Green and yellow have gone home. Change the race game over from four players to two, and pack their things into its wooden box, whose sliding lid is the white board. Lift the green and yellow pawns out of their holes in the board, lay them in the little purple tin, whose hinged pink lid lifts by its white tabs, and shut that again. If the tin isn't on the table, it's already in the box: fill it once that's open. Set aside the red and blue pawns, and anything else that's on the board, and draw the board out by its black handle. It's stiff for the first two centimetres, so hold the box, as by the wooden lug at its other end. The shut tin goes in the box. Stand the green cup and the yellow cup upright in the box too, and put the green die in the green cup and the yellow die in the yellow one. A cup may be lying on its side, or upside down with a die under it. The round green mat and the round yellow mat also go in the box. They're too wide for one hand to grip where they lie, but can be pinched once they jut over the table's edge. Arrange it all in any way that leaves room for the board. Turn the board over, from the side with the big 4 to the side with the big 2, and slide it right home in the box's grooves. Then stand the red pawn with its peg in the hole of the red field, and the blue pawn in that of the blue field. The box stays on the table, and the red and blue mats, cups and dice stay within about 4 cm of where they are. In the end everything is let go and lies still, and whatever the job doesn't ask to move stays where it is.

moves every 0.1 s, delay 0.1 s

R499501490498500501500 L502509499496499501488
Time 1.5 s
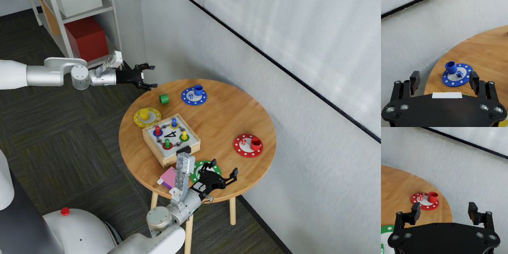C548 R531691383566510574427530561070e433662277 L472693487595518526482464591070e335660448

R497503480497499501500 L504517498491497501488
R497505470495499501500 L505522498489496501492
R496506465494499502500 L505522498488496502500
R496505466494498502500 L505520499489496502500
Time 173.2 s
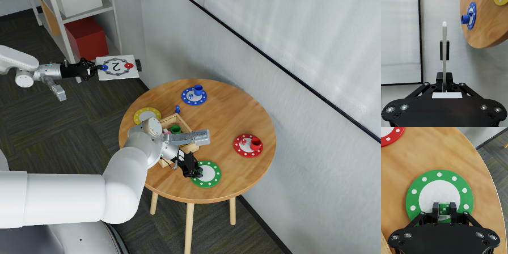C548 R515723397564577497504500600015e467633328 L422690494596509527509400503004e301631456

R500500500500500500495
R500500500500500500504
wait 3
R500489500
R500478501
R496473513500492501500
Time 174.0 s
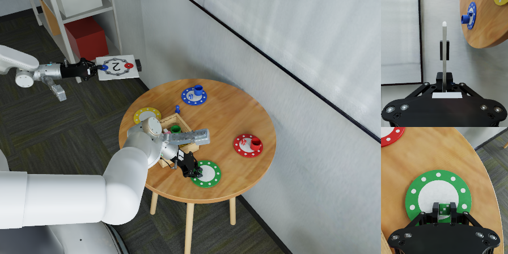C548 R515721397564577497504500600015e468632327 L422690494596509527509400503004e301631456

R490474525500485502500
R488476530501482503500
R487478530500482503500
R488480529500482501500
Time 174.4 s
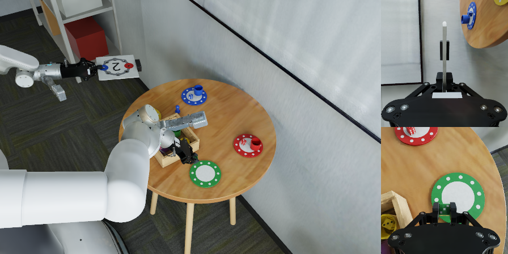C548 R510712406560580510482501598015e470626326 L422690494596509527509400503004e301631456

R487481530501482501500
R487486529501482501500
R489489529501482500500
R488495528501482499500e499500503
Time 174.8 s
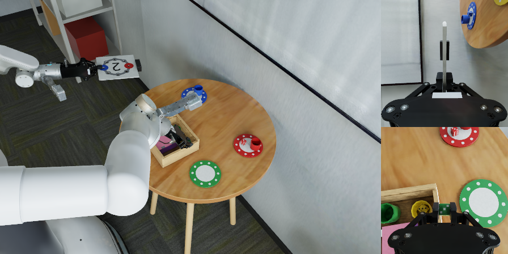C548 R505706418553581526457500590015e472622327 L422690494596509527509400503004e301631456

R487498529501481499500e498502505
R485504529501482500500
R487506528501483499500
R492504517501490499500
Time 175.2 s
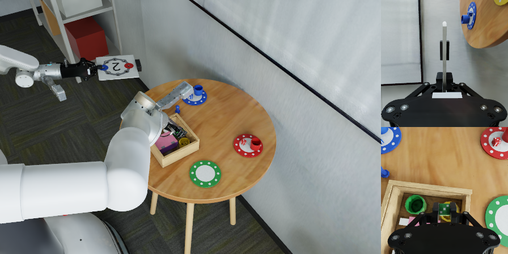C548 R499706430545580541433499575015e471621329 L422690494596509527509400503004e301631456

R495503513501492499500
R494503516501490499500
R494503515501491499500
R495502512501493499500
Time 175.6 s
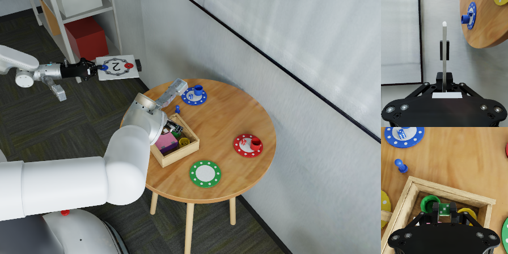C548 R496708437539579548423499564015e470621332 L422690494596509527509400503004e301631456

R497501507501496499500
R498500507501497499500
R497501508501496499500
R496501508500496499500
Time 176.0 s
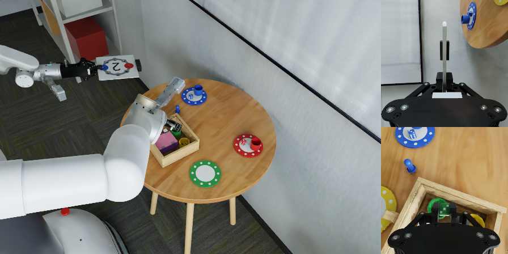C548 R495709440537578551419499559015e469622333 L422690494596509527509400503004e301631456

R497501507500496499500
R497501508501496499500e498505501
R498501506501497500500e498506501
R497501504
